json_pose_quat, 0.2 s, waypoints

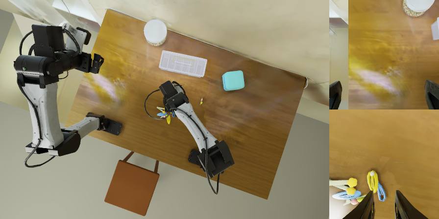R 218 -33 56, -1 -1 -100, 32 -95 1, 26. L 271 345 308, 46 0 -89, 2 -100 1, 98. Camera 157 -3 942, 3 2 -100, 34 -94 -1
{"right": {"position": [0.218, -0.033, 0.056], "rotation": [0.006, 0.987, 0.161, -0.004], "gripper": 0.026}, "left": {"position": [0.271, 0.345, 0.308], "rotation": [0.003, 0.971, 0.010, 0.237], "gripper": 0.098}}

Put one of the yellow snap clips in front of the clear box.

{"right": {"position": [0.214, -0.023, 0.056], "rotation": [0.000, 0.988, 0.157, 0.000], "gripper": 0.027}}
